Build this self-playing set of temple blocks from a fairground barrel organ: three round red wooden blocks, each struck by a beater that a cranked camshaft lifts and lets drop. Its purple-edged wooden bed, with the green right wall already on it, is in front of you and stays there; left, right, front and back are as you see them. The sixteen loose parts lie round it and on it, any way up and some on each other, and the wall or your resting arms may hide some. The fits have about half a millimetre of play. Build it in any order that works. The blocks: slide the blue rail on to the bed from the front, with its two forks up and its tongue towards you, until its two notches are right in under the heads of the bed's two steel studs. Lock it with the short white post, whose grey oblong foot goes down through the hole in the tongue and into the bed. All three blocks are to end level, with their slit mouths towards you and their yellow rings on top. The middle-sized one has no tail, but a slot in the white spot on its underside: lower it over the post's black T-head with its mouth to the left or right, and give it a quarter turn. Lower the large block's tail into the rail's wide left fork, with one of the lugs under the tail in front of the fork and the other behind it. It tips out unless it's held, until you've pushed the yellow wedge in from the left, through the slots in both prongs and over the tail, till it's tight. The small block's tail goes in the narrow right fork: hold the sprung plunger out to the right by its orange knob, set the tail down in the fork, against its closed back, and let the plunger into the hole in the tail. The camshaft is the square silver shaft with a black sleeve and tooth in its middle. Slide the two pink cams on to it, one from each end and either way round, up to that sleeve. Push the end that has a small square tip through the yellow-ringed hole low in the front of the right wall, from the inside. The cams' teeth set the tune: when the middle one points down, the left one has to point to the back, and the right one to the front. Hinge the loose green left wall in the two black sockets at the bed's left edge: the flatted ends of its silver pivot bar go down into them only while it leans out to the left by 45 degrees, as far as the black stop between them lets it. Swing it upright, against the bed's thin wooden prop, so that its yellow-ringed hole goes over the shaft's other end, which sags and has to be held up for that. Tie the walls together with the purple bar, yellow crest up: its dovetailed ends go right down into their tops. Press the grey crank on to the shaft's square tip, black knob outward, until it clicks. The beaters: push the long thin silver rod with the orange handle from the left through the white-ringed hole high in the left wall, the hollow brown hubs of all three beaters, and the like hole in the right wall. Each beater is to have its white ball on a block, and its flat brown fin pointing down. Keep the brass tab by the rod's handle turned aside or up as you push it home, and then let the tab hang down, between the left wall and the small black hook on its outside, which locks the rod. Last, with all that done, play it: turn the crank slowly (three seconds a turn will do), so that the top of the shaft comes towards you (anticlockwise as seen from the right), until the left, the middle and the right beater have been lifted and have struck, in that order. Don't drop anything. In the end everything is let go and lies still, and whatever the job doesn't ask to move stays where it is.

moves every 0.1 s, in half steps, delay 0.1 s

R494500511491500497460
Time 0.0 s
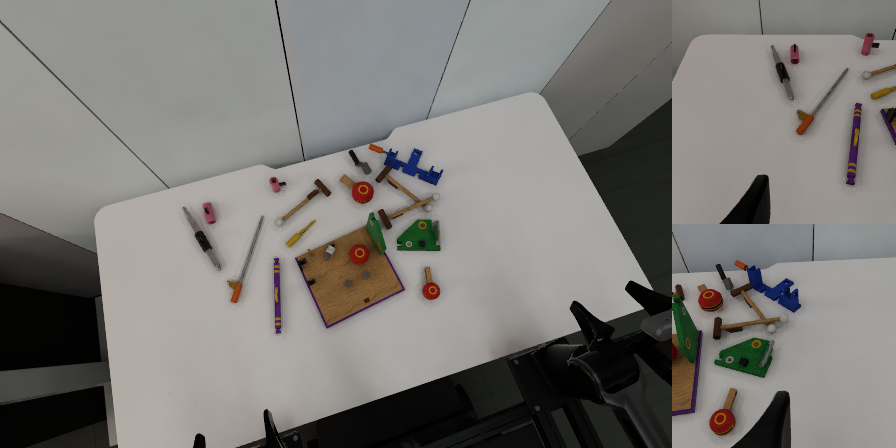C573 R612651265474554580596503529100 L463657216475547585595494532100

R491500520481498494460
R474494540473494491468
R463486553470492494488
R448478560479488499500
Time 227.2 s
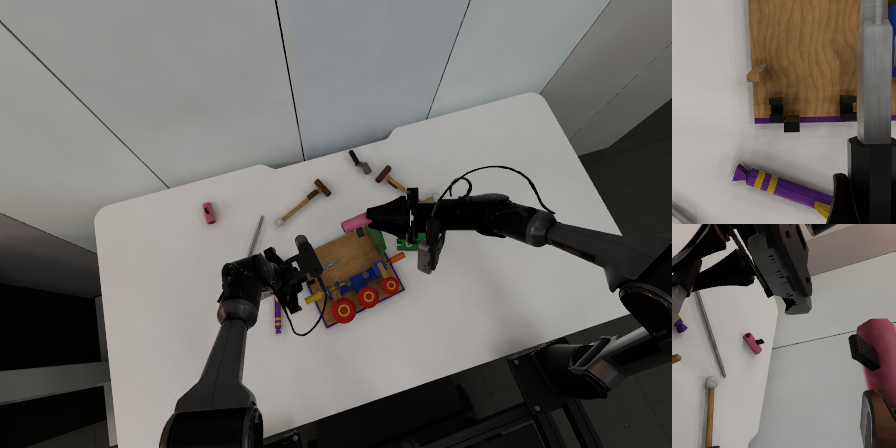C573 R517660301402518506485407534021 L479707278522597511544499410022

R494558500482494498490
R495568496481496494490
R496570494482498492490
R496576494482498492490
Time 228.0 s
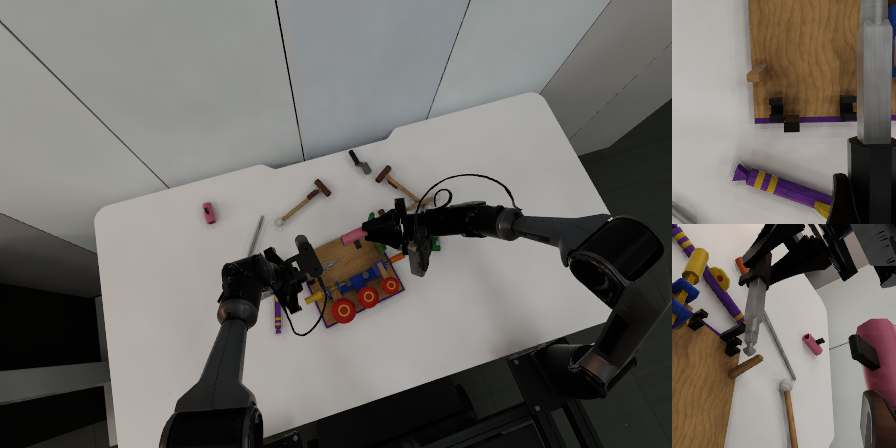C573 R517683300404526499477417550021 L479707278522597511544499410022

R501552492487498495490
R501542490489498496490
R501536490489500496490
R501532490491500497490
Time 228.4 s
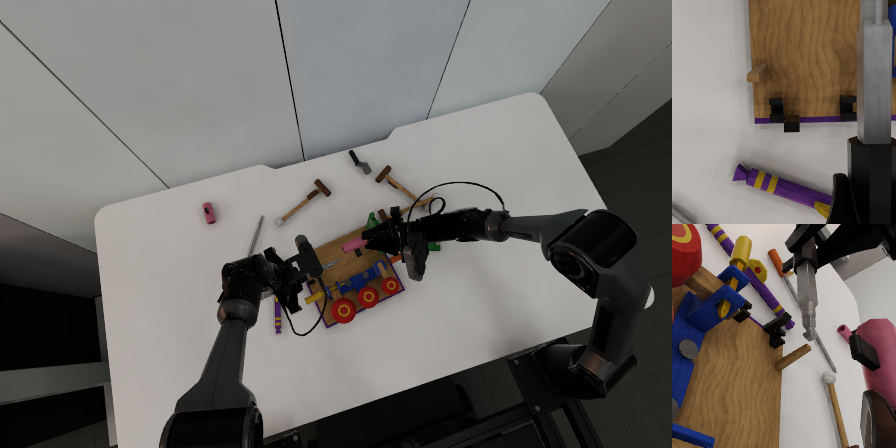C573 R517694298405532497472422556021 L479707278522597511544499410022

R501528490491498497490
R501522492492498499490
R501516492494500500490
R500512494496500501490
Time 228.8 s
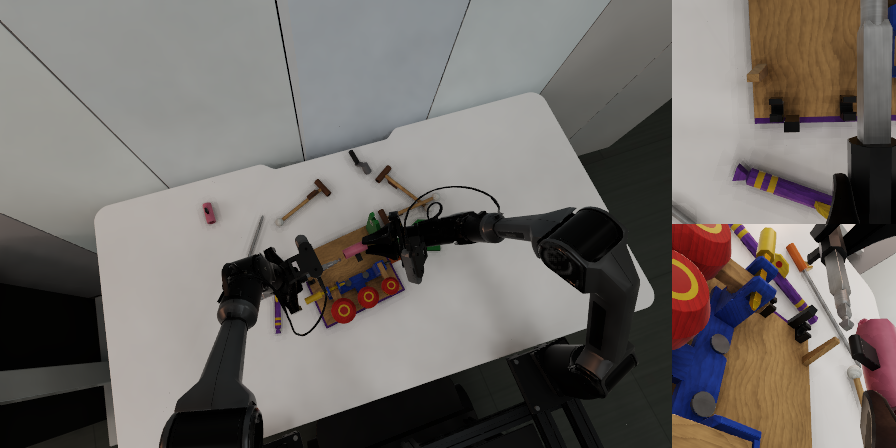C573 R518700297406534495470426560021 L479707278522597511544499410022

R499510496496500501490
R500510494
R499510496496500501490
R498504495
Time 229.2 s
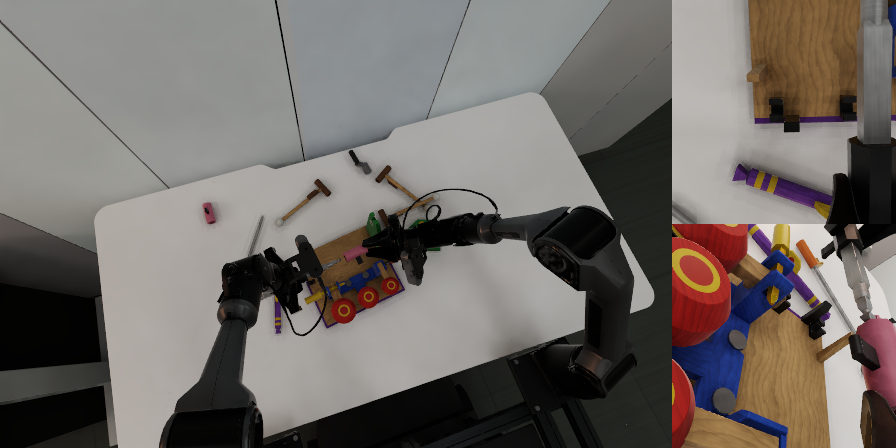C573 R519703296407536494468428561021 L479707278522597511544499410022

R497498497
R496494499
R496492499
R496492499
R496492499
R496492499
R496494499
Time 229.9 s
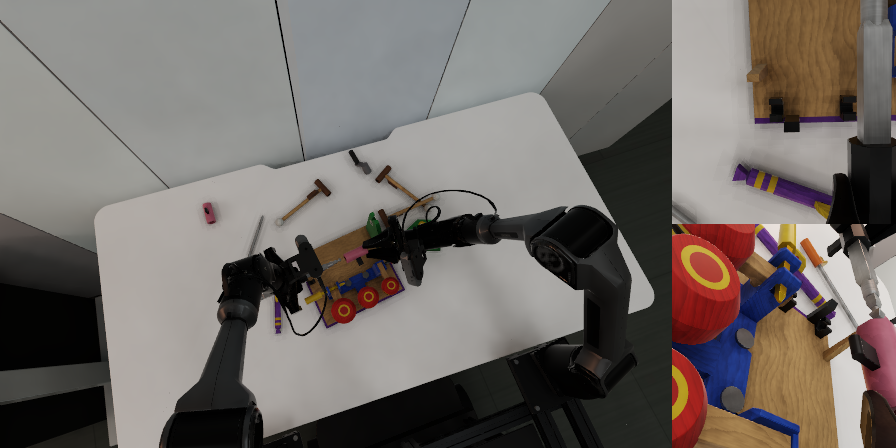C573 R519704296407536494468428562021 L479707278522597511544499410022

R497496501
hold
hold
hold
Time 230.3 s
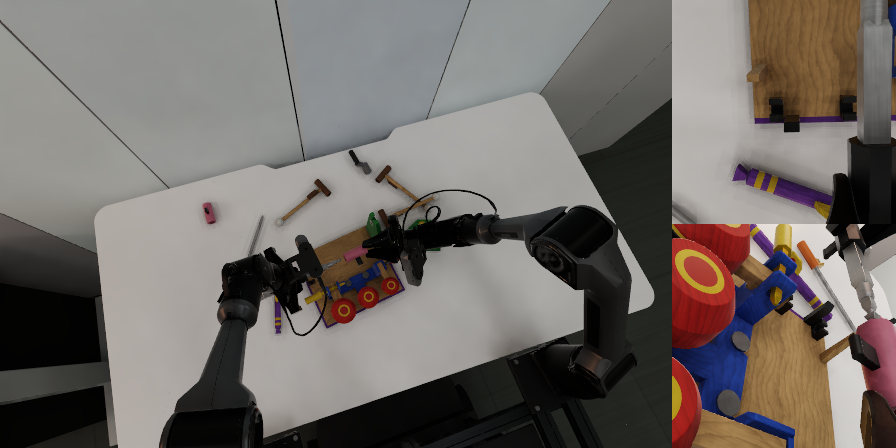C573 R518703296407535494469428562021 L479707278522597511544499410022

L506500502504502501490
L509500503509502503490
L509500503508502503490
L506496506508502503490
L502492507
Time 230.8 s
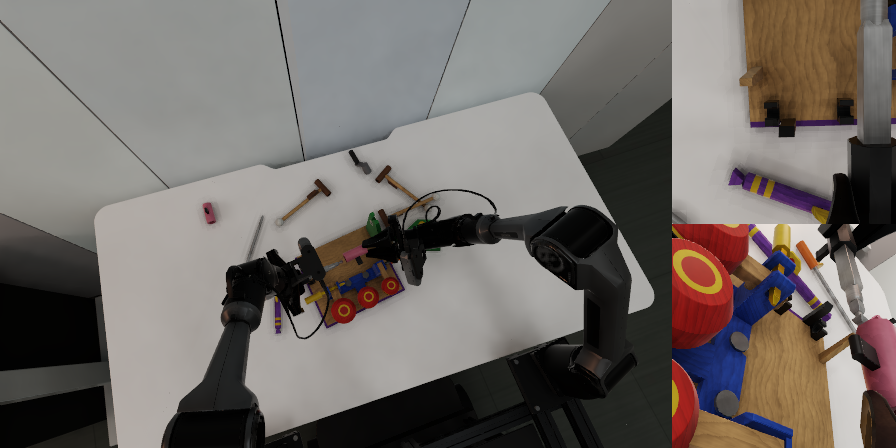C573 R518703296407535494469428562021 L480708277521597512544501410022

L500492506
L500492506
L501492504
L501492504
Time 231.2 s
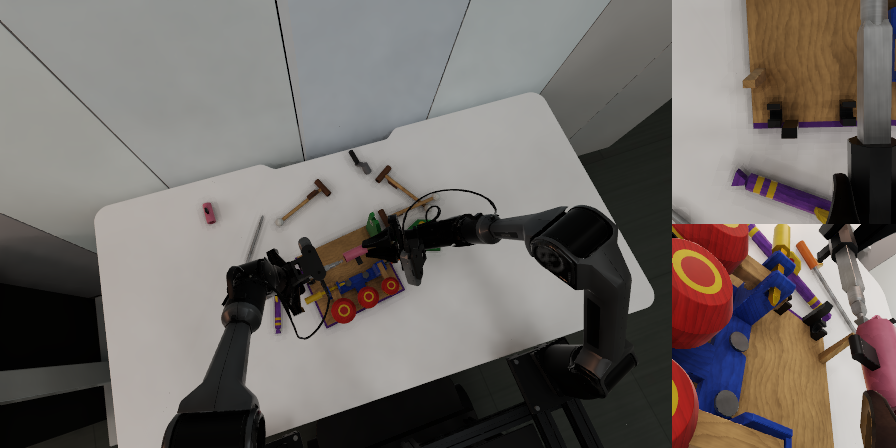C573 R518703296407535494469428562021 L480708278521597513544502410022

L501496503
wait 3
L502500501
L504500501
L507500504
L509500505
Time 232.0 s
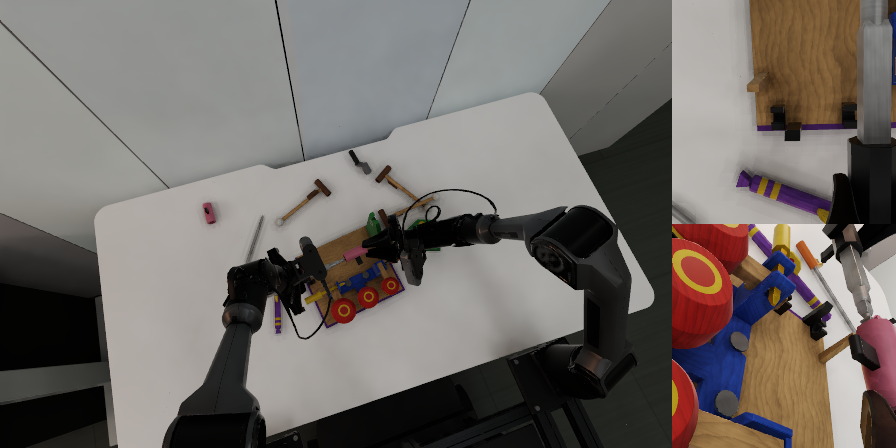C573 R518703296407535494469428562021 L481707278521597514543504410022

L510500508
L509500510
L511498512
L513500511
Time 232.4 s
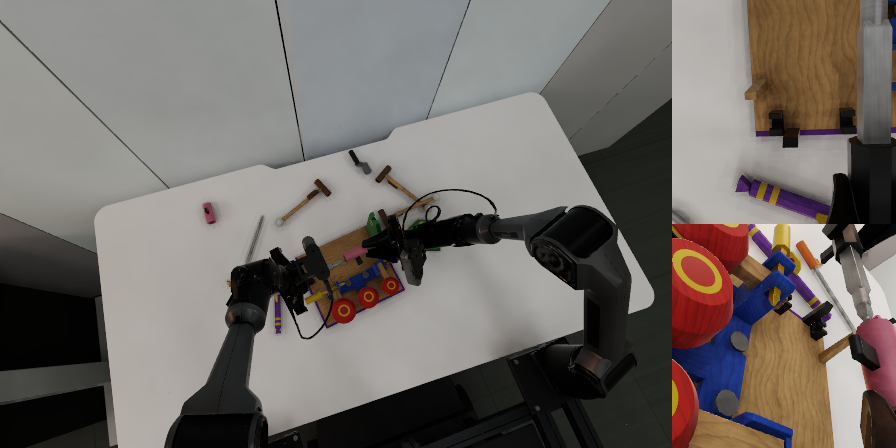C573 R518703296407535494469428562021 L482707279521597514543504410022

L515502511
L518504510
L512504508
L512504508
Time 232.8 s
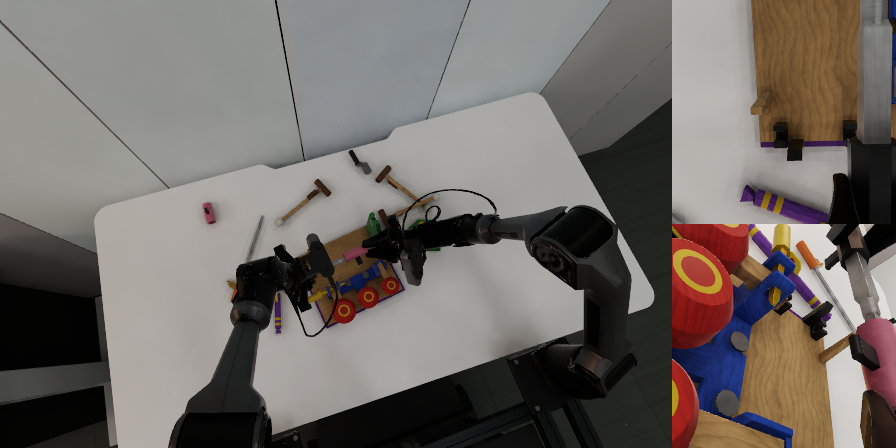C573 R518703296406535494469428562021 L484706280521597515543505410022

L514504509
L516504510
L518504510
L511504506
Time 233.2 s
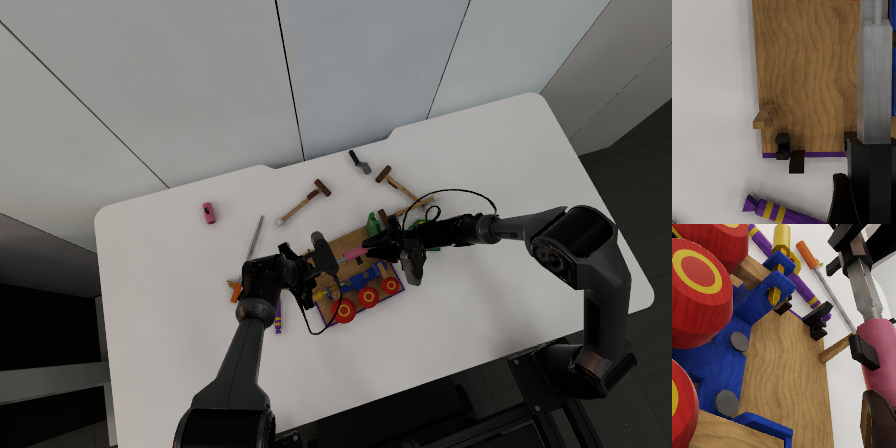C573 R518703296406535494469428562021 L486706281520597515543505410022

L515502507
L516502508
L520502511
L520502511
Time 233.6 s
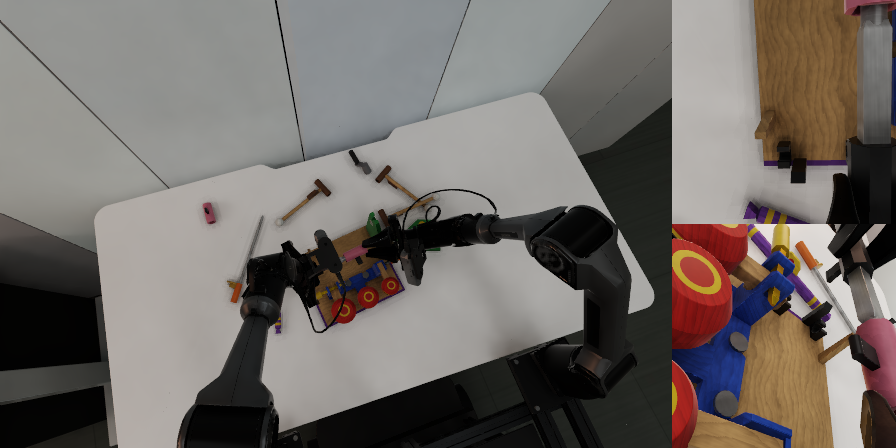C573 R518703296406535494469428562021 L488706282520597515543505410022

L515502507
L513502506
L514502509
L518502510
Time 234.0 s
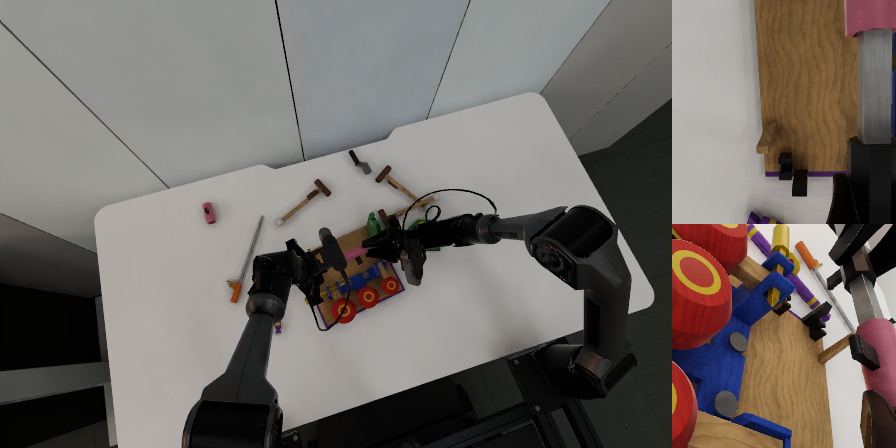C573 R518703296406535494469428562021 L490706283520597515543505410022

L520502511
L515502507
L515502507
L516502508
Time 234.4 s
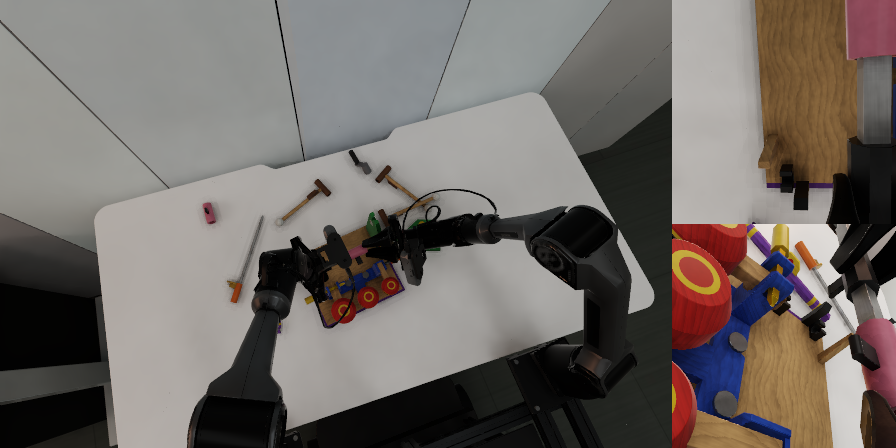C573 R518703296406535494469428562021 L492706285520597515543505410022

L518502508
L520502509
L516502508
L518500508
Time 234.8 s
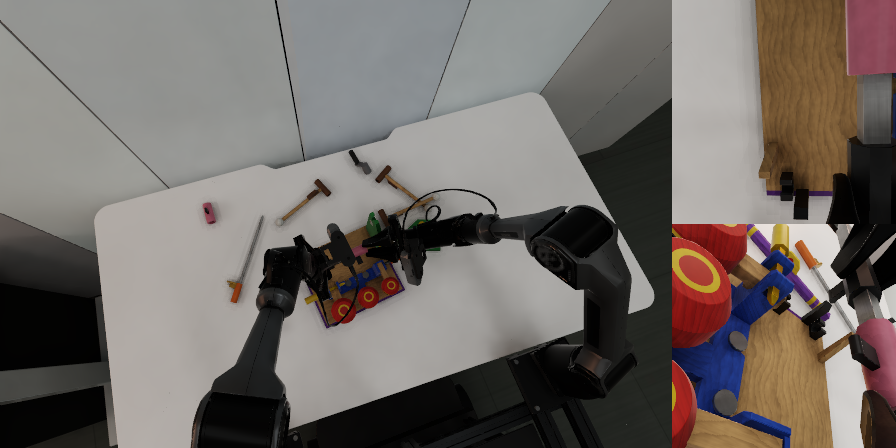C573 R518703296406535494469428562021 L494707285520597515543505410022

L518500508
L522500510
L522500510
L519500506
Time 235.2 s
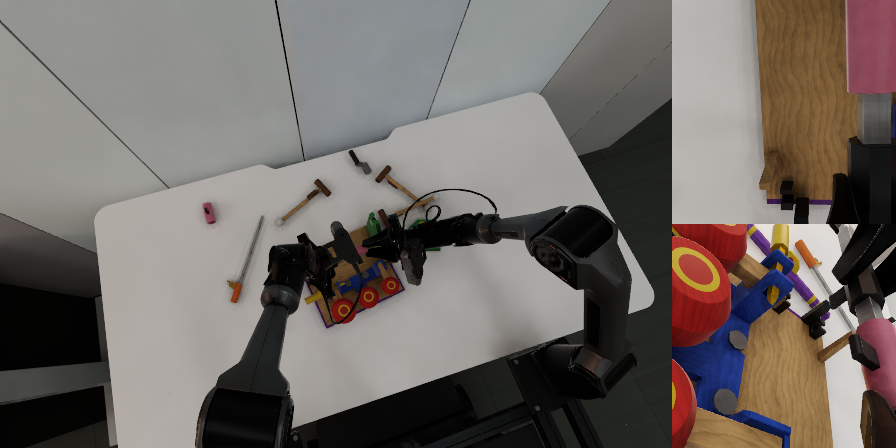C573 R518703296406535494469428562021 L496707286520597515544505410022

L519500506
L521500507
L522500510
L524500510
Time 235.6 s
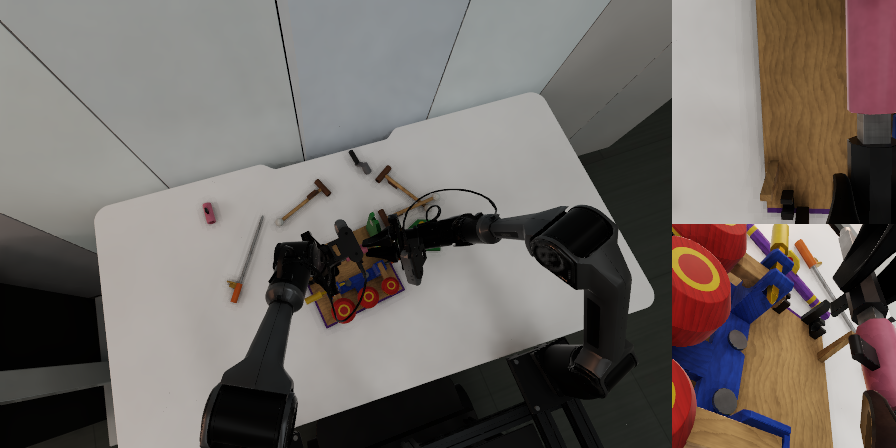C573 R518703296406535494469428563021 L498707287520597515544505410022

L519500506
L521500507
L521500507
L523500508
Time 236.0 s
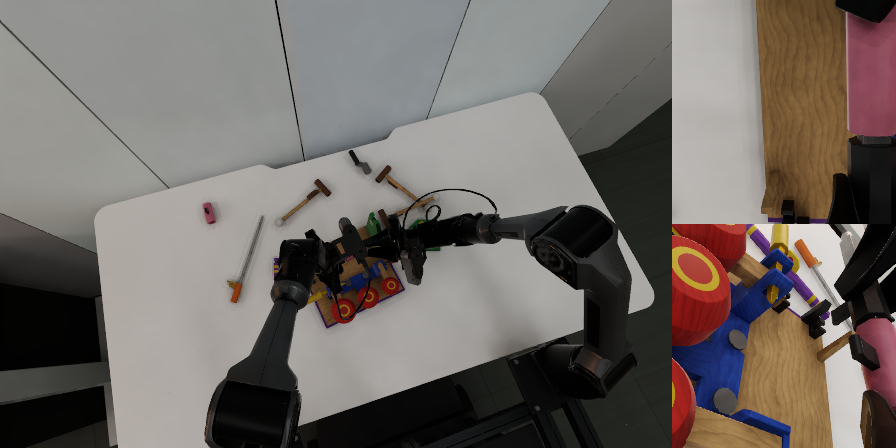C573 R518703296406535494469428563021 L500707288520597515544504410022

L519500506
L513500505
L514500503
L514500503
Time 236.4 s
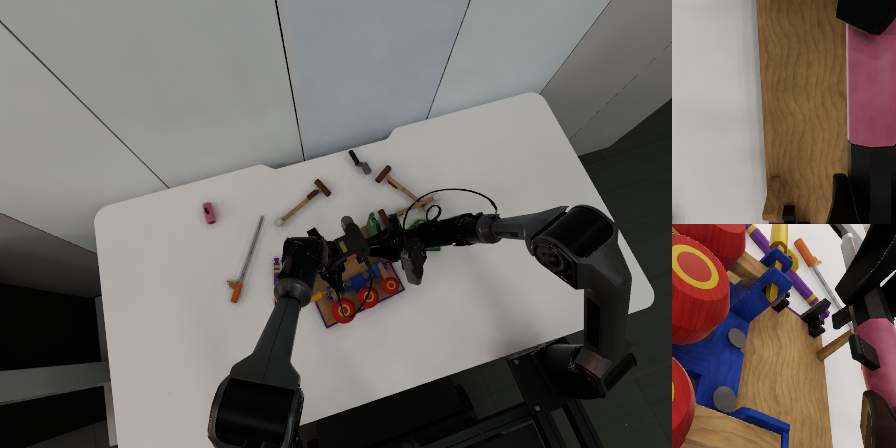C573 R519703297406535494470428563021 L501707289519597514544504410022

L514500503
L514500503
L512500502
R499500496 L512502502
R499500496 L511500499
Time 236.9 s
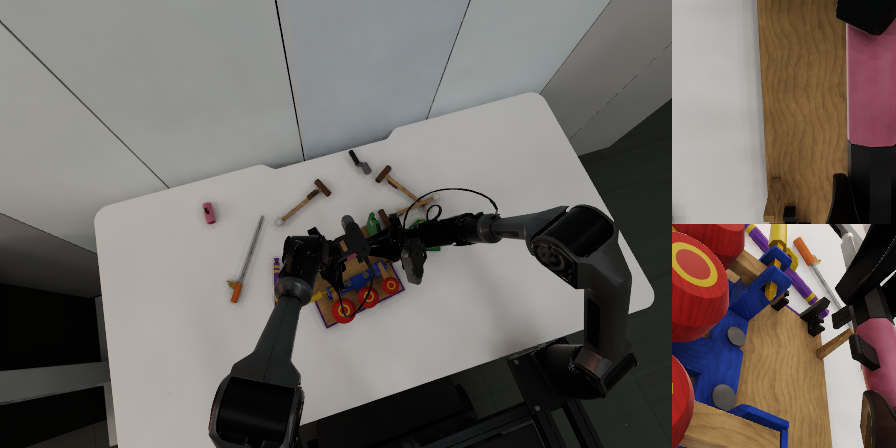C573 R519703297406535495470428563021 L501707289519597514544504410022

R498498495 L511500499
R498498495 L508500501
R498498495 L508500501
R499500497 L509500499
R502502501500500500490 L509500499
R502502501500500500524 L508500501
R500500500500500500524 L508500501
R500500500500500500519 L506500500
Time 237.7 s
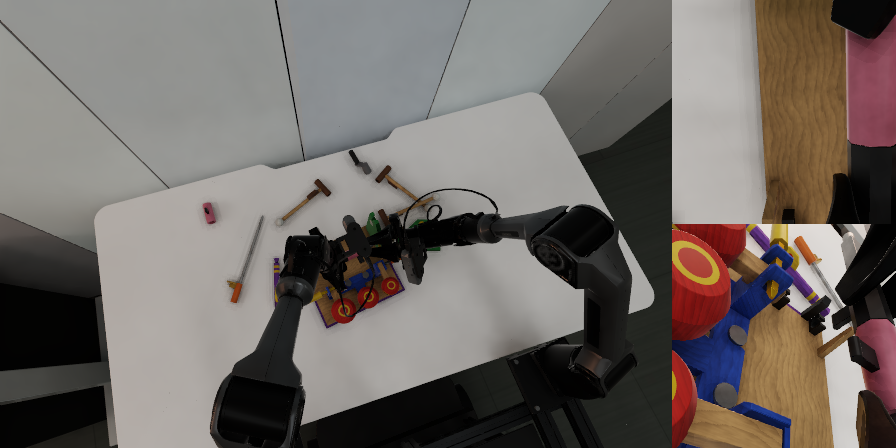C573 R519704297407535495469428563033 L503707289520597513543504410022

R502500505 L490500503
R504500508 L482500504
R504500508 L484500505
R504500508 L487500502
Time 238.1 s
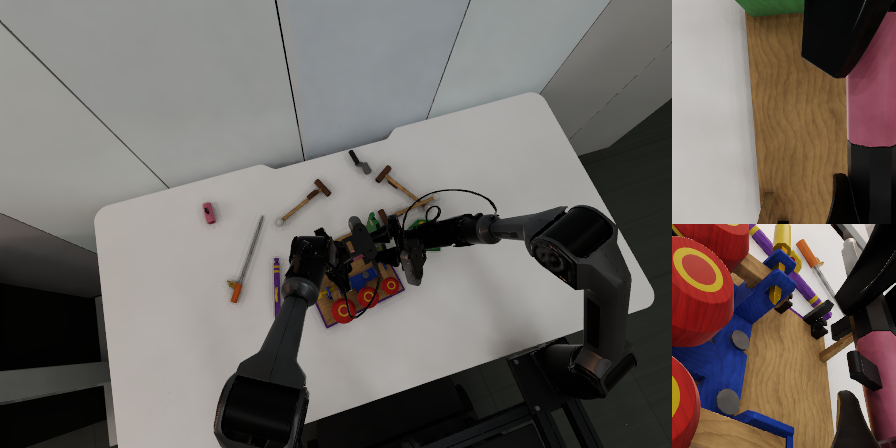C573 R518704296407535494469428563044 L504707289520597513542504410022

R504500506 L494500500
R503500503
hold
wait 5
R513496500 L500500500
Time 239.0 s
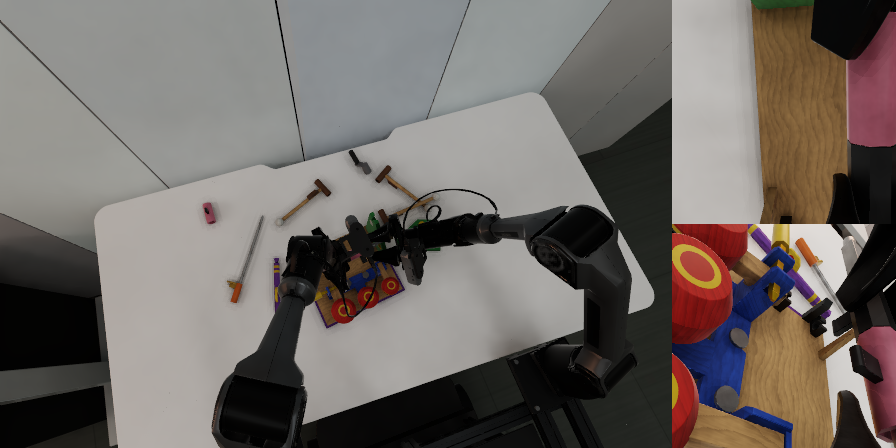C573 R519704297407535494469428563044 L503707289520597514543504410022

R523490500 L499498502
R546482501498502499500 L489508496496500499490
R561472502497502497500 L476520490492502497490
R567468502492510493500 L484548492492502497490
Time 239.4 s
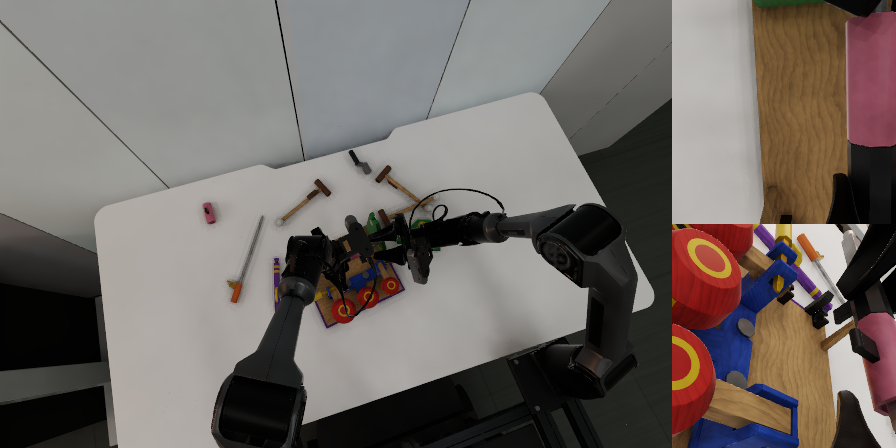C573 R524703297407536495469430564044 L502707289520597514543504410022

R568468500485516489500 L500576494492500497490
R553476499485516489500 L510576497
R560480497482520485500 L511548498
R572482495479526482500 L511520499
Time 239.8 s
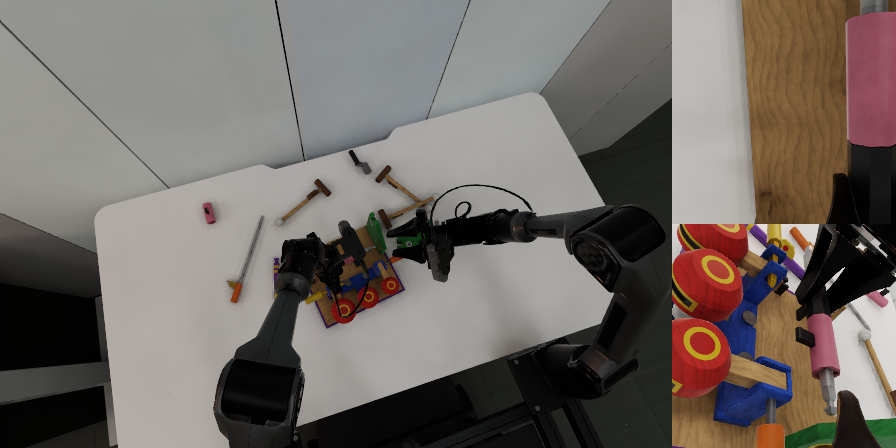C573 R534698298408540500471436571044 L500716289521597510544500410022

R554488495484520486500 L511506499
R553490495484520486500 L509504499
R551492492484520486500 L509504499
R554492491484520486500 L510504497
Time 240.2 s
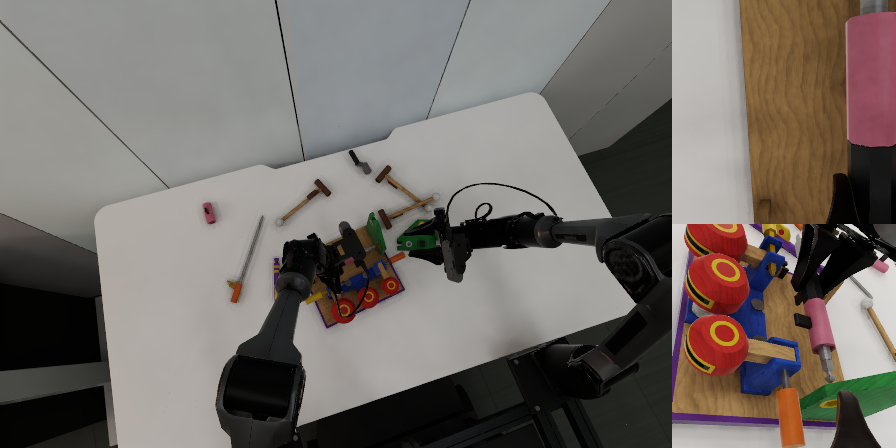C573 R543695297412547506476446581044 L500718289521597511544501410022

R539496492489514490500 L507504498
R532498492492512491500 L504502499
R529498491494512494500
R529498491494512494500
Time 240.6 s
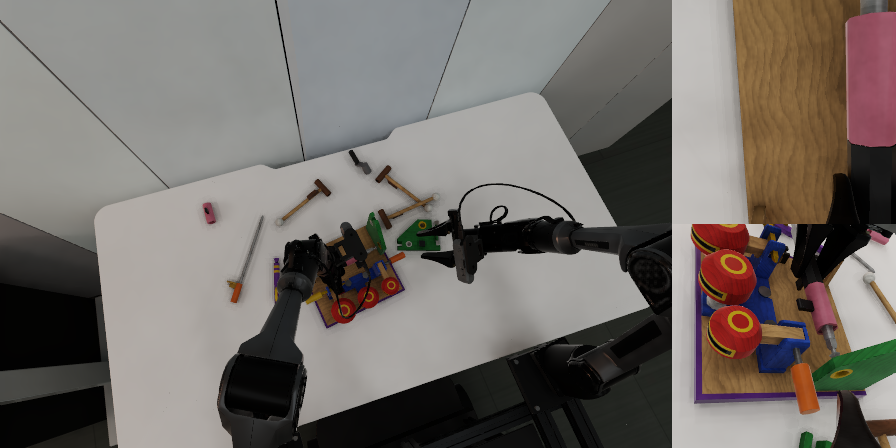C573 R549694296415552509480453586044 L501718288522597510544500410022

R525498494494510494500
R523498495494510494500
R521498494494510494500
R522498493496508494500
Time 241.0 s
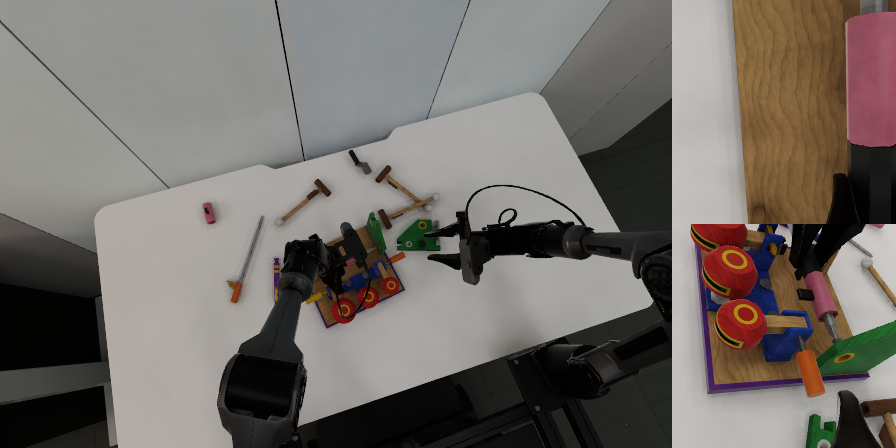C573 R552694296417555512485456589044 L501718288522597510544500410022

R522500493496508494500
R515500494498504495500
R510500497
R505500498
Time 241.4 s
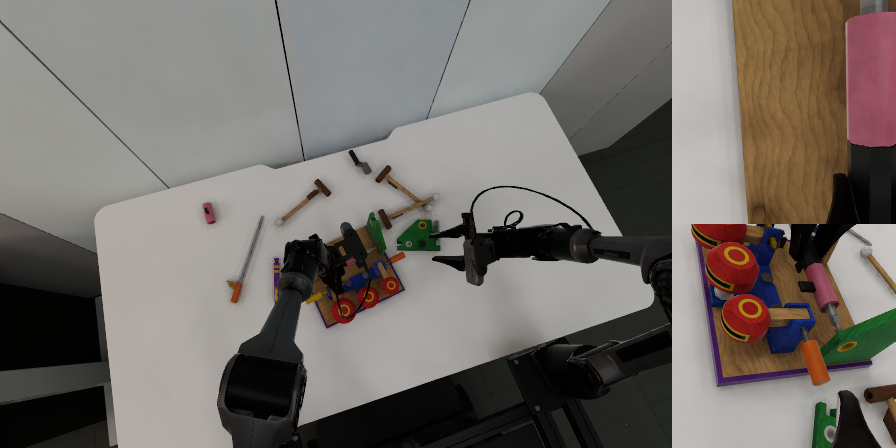C573 R555694295419556514487459590044 L501718288522597510544500410022

R505500498
R504500499
R504500499
hold
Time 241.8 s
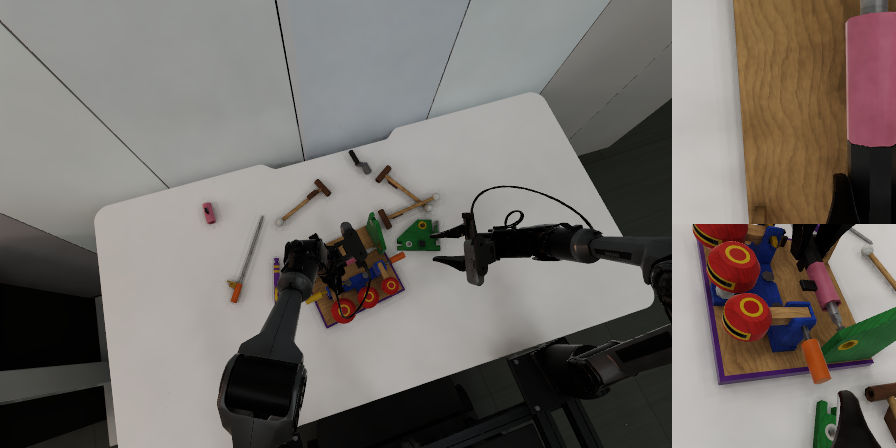C573 R555694295419557514487459590044 L501718289522597510544500410022

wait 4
L502500501
L504500501501500498490
L508500503
L509500505
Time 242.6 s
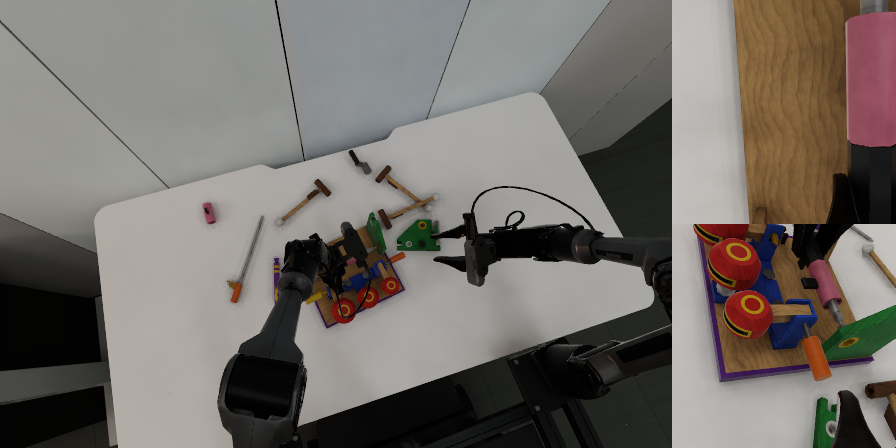C573 R556694295419557514487459590044 L502718289522597510544500410022

L511500506
L511500506
L511500504
L511500504
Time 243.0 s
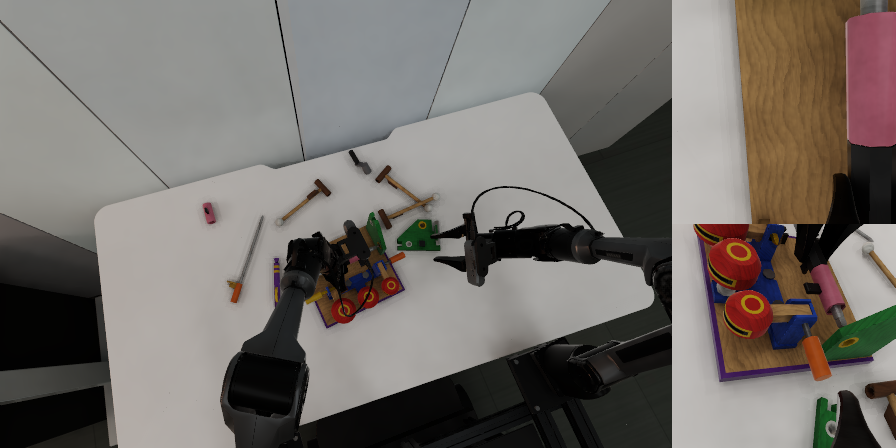C573 R556694295419557514487459590044 L503718290522597511543500410022

L513500505
L513500505
L509500503
L509500505
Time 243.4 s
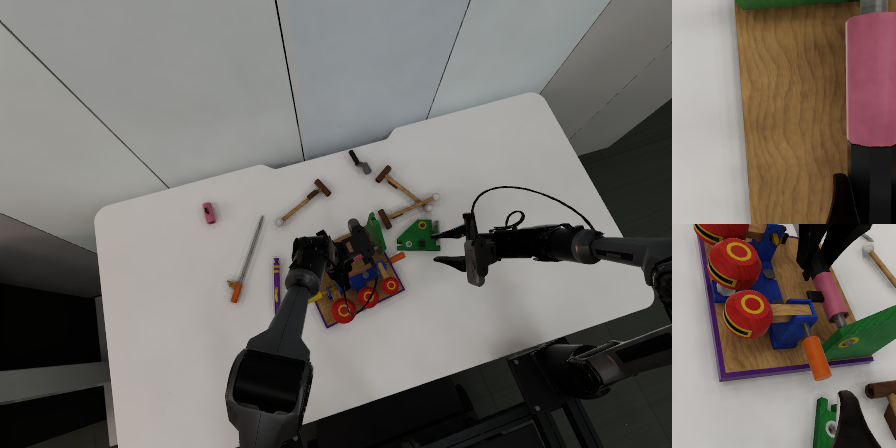C573 R556694295419557514486459590044 L506718291523597511543500410022

L511500506
L507498504
L507498504
L507498504
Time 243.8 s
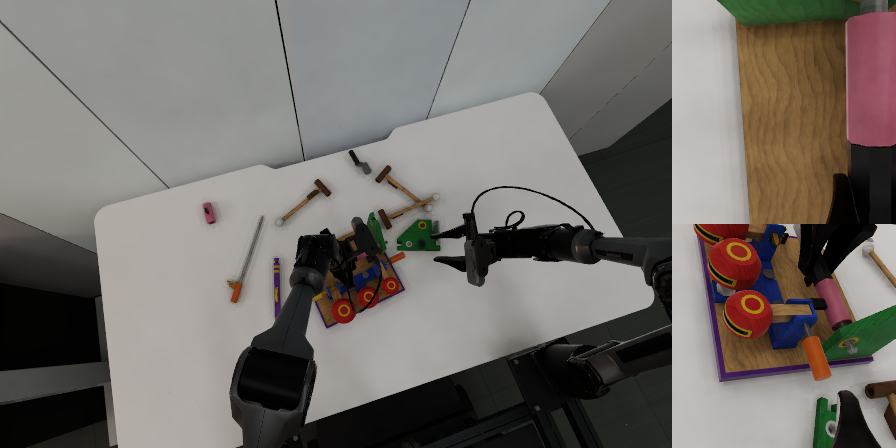C573 R556694295419557514486459590044 L508718292523597511543500410022

L505498504
L507498504
L511498506
L507498504
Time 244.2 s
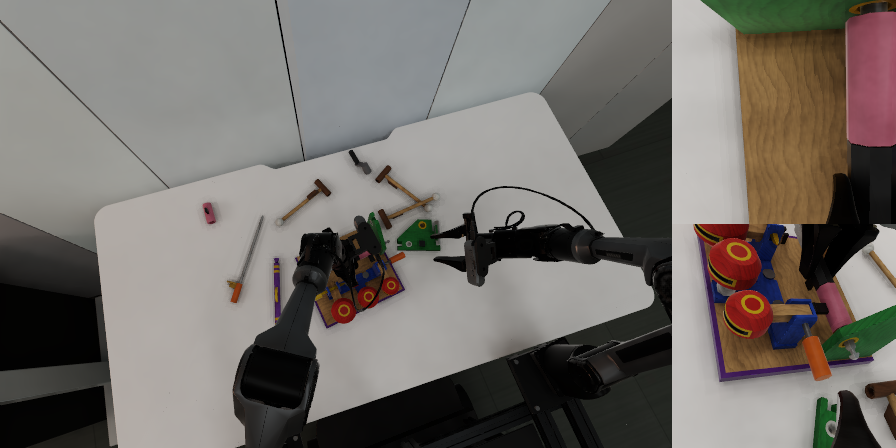C573 R556694295419557514486459590044 L509718292523597511543500410022

L507498504
L508498503
L506500502
L506500502
